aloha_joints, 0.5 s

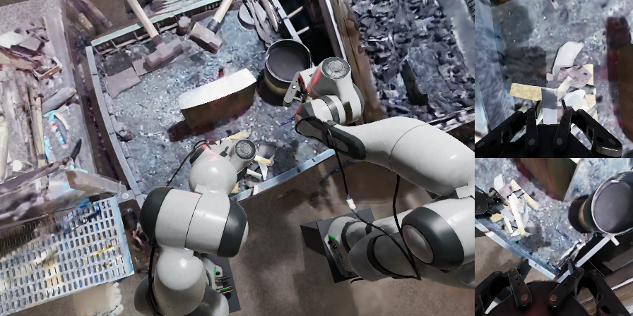R joints 18 -1 -11 -139 -1 138 -43, 480 -242 290, 0 0 -100, 76 -65 0, 90. L joints -30 31 -1 -137 28 166 -149, 397 55 74, 5 11 -99, 100 1 5, 52. Camera 198 92 1304, 18 -5 -98, -25 -97 0
[-0.525, 0.534, -0.012, -2.400, 0.486, 2.899, -2.600, 0.57, 0.313, -0.010, -0.188, -2.423, -0.012, 2.401, -0.746, 1.00]

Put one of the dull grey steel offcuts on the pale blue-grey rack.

[-0.521, 0.537, -0.018, -2.398, 0.440, 2.900, -2.548, 0.52, 0.313, -0.010, -0.188, -2.423, -0.012, 2.401, -0.746, 1.00]
